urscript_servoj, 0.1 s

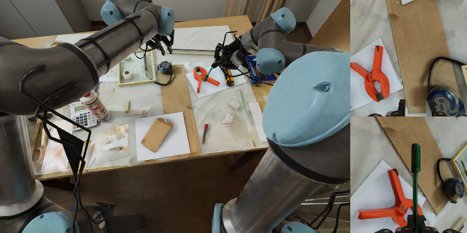R joints 78 -68 102 -130 -57 17, 652 -156 141, 20 52 -83, 39 73 56, 7. L joints 68 -53 70 -112 -111 -19, 708 59 163, -6 -35 -93, 5 93 -36, 30. Camera 65 -13 766, 46 3 -89, 4 -100 -2
servoj([1.3641, -1.1813, 1.7744, -2.2668, -0.9890, 0.2995]) # right
rq_move(234) # right
servoj([1.1787, -0.9262, 1.2248, -1.9493, -1.9302, -0.3339]) # left
rq_move(167) # left

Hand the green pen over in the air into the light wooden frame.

servoj([1.3626, -1.1389, 1.7138, -2.2554, -0.7316, 0.2065]) # right
rq_move(255) # right
servoj([1.1419, -0.9733, 1.2218, -1.9373, -2.0883, -0.2663]) # left
